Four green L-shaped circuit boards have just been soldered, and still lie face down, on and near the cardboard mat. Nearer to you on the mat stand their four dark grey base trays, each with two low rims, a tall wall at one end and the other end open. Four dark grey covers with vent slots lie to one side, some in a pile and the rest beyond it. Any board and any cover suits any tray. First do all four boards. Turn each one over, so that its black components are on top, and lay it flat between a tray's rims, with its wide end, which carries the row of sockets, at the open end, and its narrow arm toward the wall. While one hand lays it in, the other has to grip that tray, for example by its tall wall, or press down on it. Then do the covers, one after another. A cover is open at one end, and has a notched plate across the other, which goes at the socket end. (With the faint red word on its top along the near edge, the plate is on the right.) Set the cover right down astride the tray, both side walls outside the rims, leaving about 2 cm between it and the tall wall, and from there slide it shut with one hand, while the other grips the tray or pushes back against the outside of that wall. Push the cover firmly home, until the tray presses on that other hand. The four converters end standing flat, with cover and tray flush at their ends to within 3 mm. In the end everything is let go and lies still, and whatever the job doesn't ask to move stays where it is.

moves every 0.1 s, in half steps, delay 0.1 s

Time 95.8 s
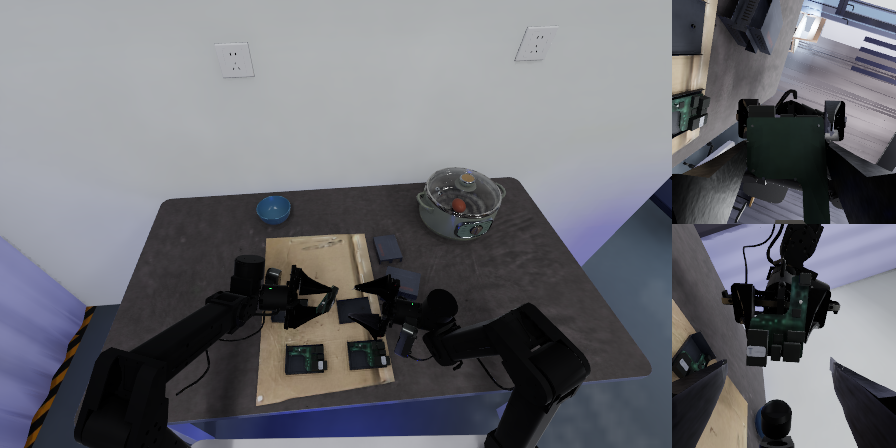C548 R513661336402491520515407532085 L496661339596528503525409534061

L500482490503502493490
L501486494504502495490
L501488497
L501488497
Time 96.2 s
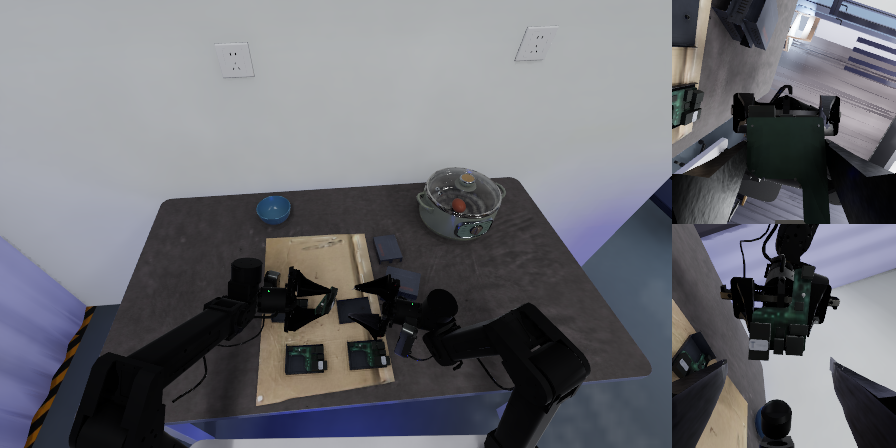C548 R513661336402491520515407532085 L496660338597525504522409535061

L501488497
L501488497
L501490497
L501490497
L501488497
L501490497
L501490497
L501490497
L501490497
L501490497
L501490497
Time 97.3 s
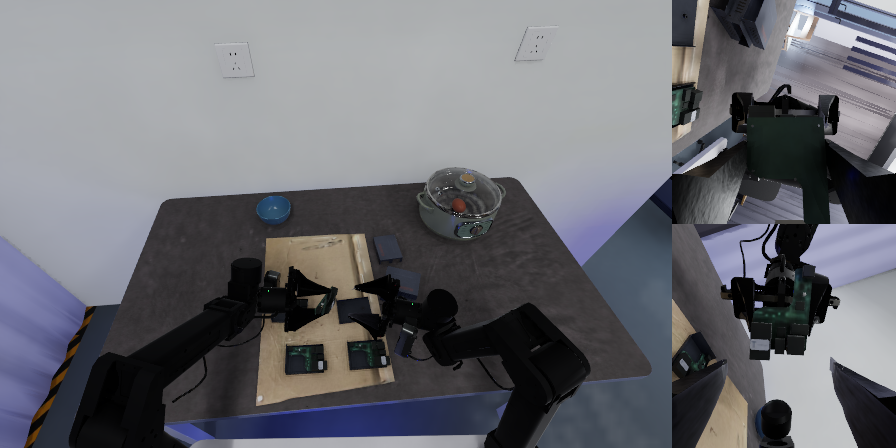C548 R513661336402491520515407532085 L496659338597524503522409535061

L501492497
L500496500
hold
hold
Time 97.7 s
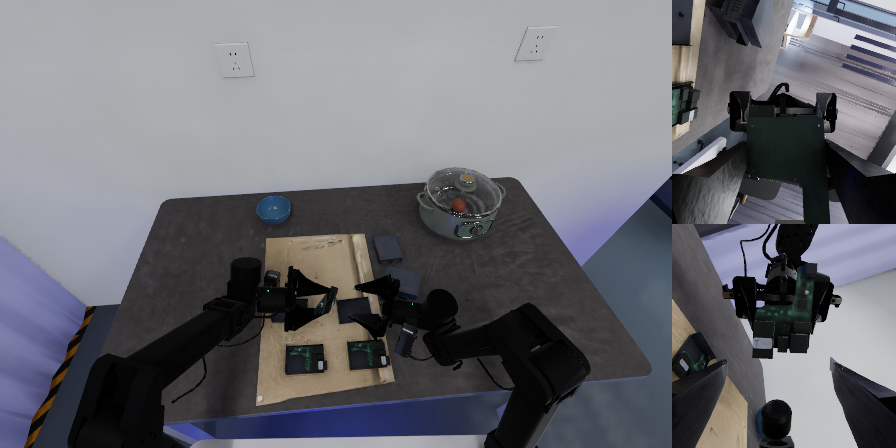C548 R513661336402491520515407532085 L496659337597524503521408534061

R491498501
R481498504
R465498505
R456498506498500501500
R458498507
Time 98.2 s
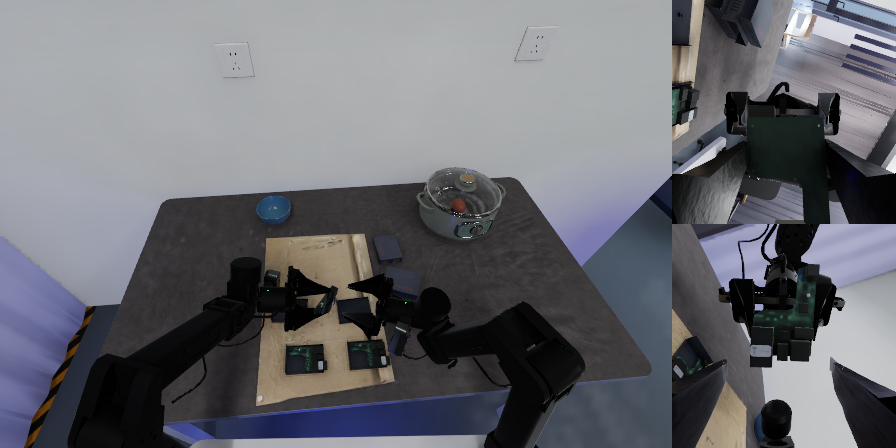C548 R508660336402491519515407533085 L496659338597524503521408533061

R464498508
R475498505
R483500504
R492502503500502500460
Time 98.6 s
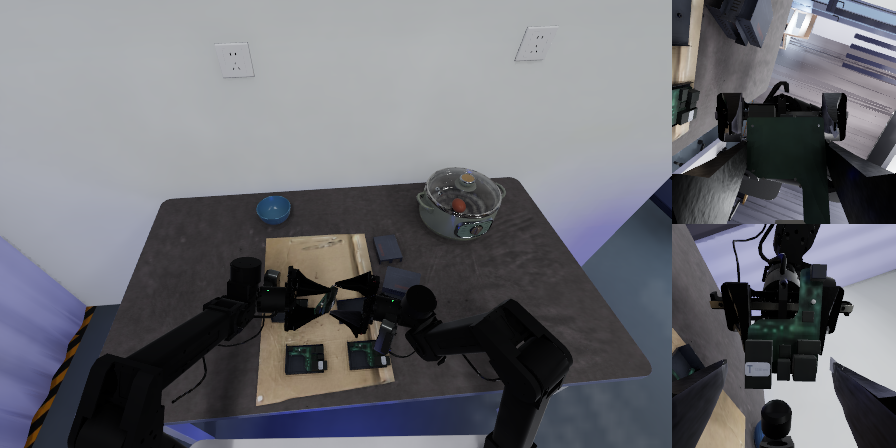C548 R502659337402490519516407533085 L496658338597524503521408533061

R497502502500502500460
R498500501500500500460
R499502498499500498460
R499502498500500500460
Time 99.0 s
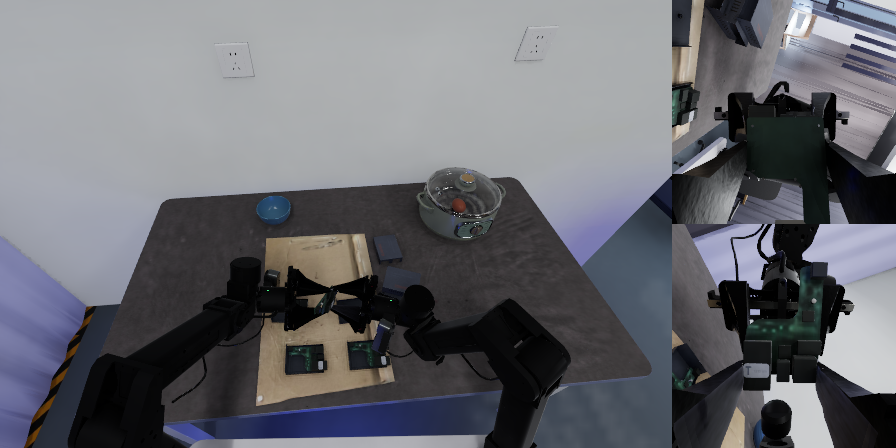C548 R501659338403490520516407533056 L496659338597524503521408533061

R499502498500500500460
R499502498500500500460
L502500499500500500526
L502500499500500500526
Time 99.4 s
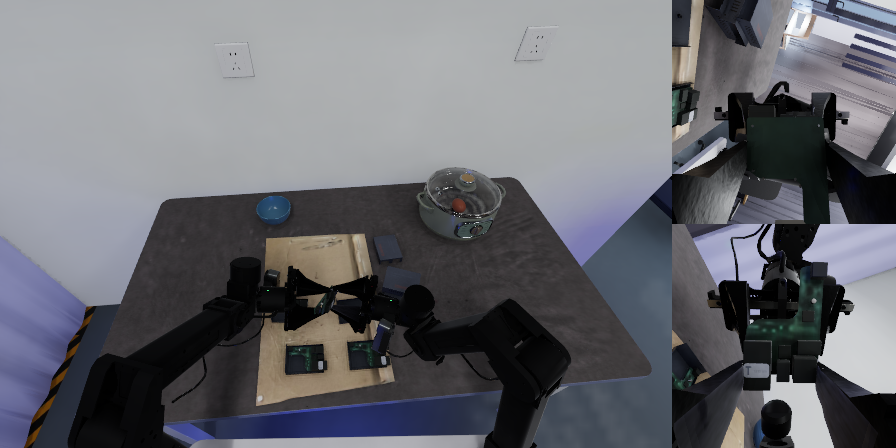C548 R501659338403490520516407533056 L496658338597524503521408533062

L500500500500500500522
L499500498498500501505
hold
hold
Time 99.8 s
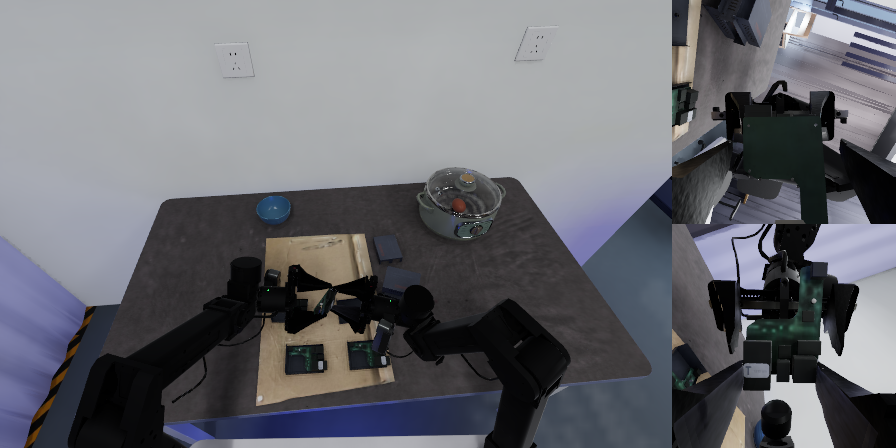C548 R501659338403490520516407533056 L496658337597523503521408532086

hold
R506500498 L482500498
R511500498 L464496498
R516502499498500497490 L454494497
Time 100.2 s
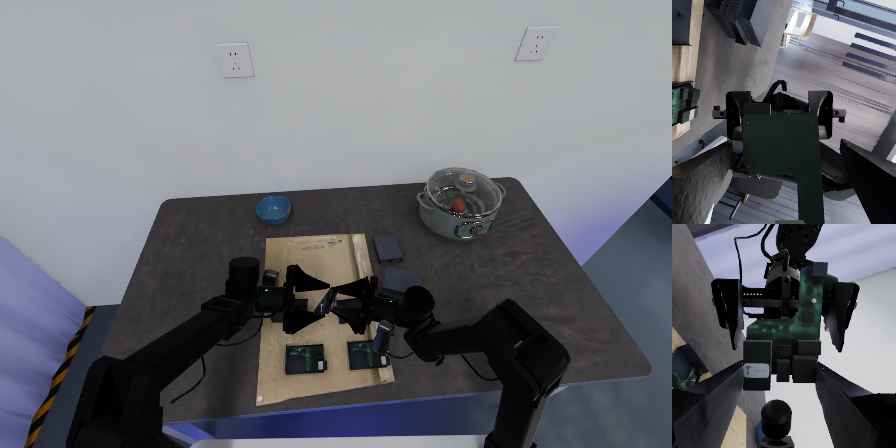C548 R501660337403491520516407534056 L494658337597524503521408533086

R523504501495502493490 L456494496
R523516506486504483490 L474498494
R524526510478508474490 L491502494
R525534512471510469490 L499502496
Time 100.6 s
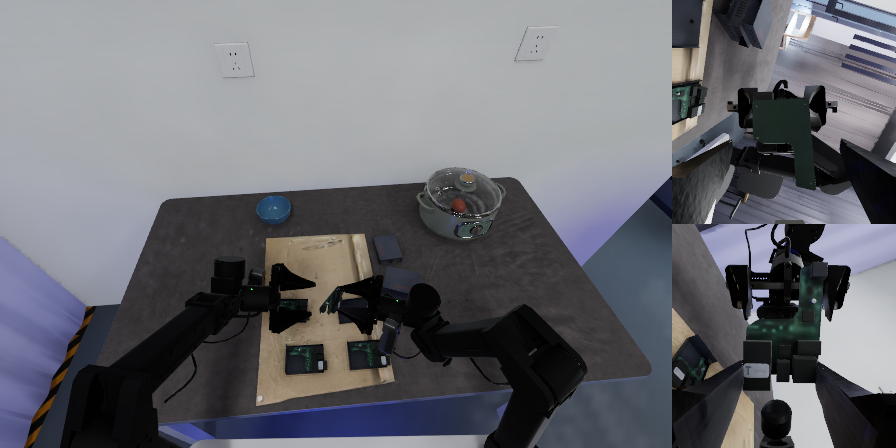C548 R505661338403498524511408538056 L487657337597524503521408533086

R526538516469512468490
R524538517469512468490 L502506503507500503500
R525536515470512467490 L506512508515502507500
R526534514470512467490 L512522518526502514500
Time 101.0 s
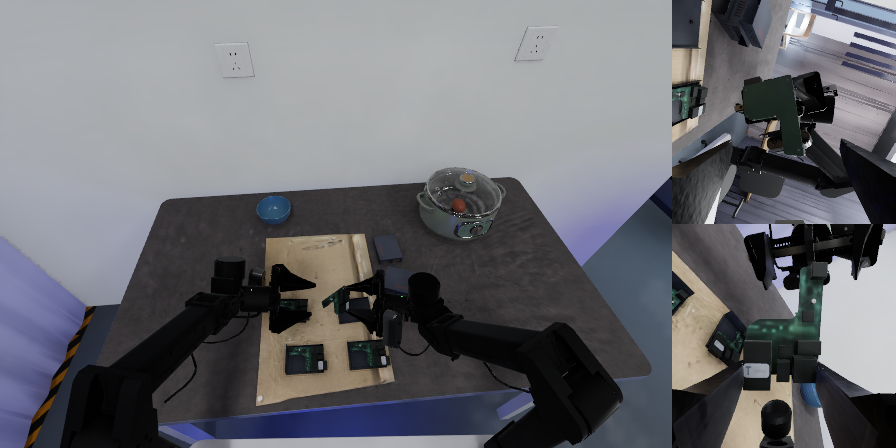C548 R509666342408526530496418557056 L488657337597525503523407528086

R526534514470512467490 L514532524534502518500
R528534512471512469490 L512536525539504522500
R528532512471510469490 L511538524540504523500
R528530512470510470490 L512538521539506525500
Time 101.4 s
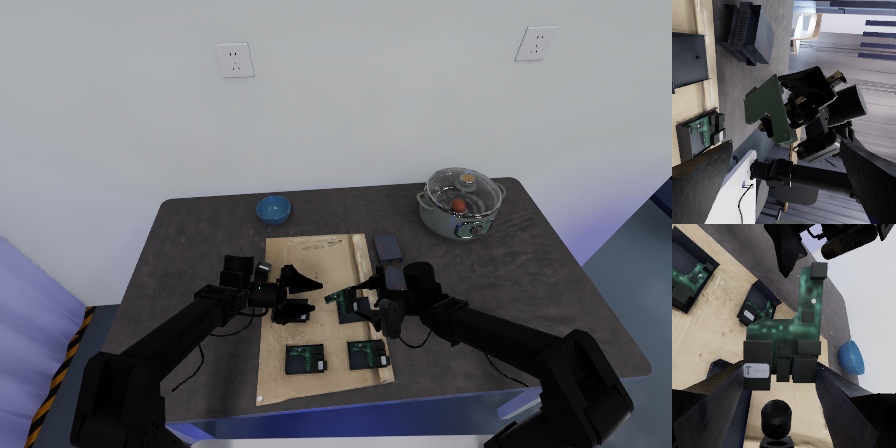C548 R513671346417547531487430570056 L490661341594533507532406508086

R527530511470512470490 L512538521539508525500
R528532510470512470490 L511538519539510525500
R528530510470512470490 L510540518537512523500
R528528510470512470490 L510540518536514524500
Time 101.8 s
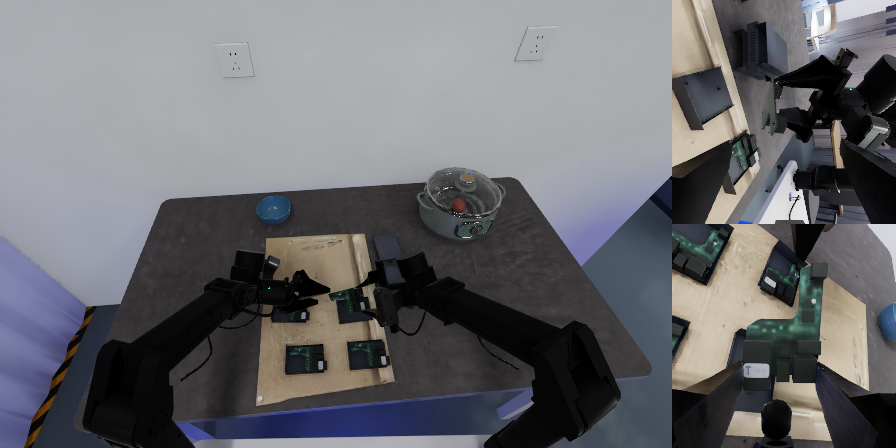C548 R516677350431568526481448583056 L493667344590543511545412483086

R527528508470512470490 L508540516537514526500
R529528507468512471490 L507540514537516526500
R529528507468512471490 L506540513534516525500
R529528507468512471490 L505540511532518526500
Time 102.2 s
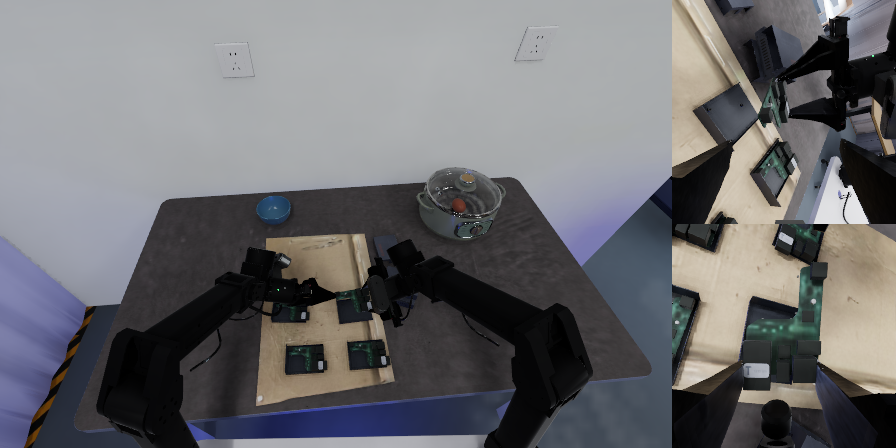C548 R521683353449584517479469593056 L496673346584553514553426459086

R529526504468512471490 L505538511532520526500
R529524504468512471490 L504538509532522526500
R528524502471512471490 L505540507531522525500
R522518500476510480490 L503540505530524526500
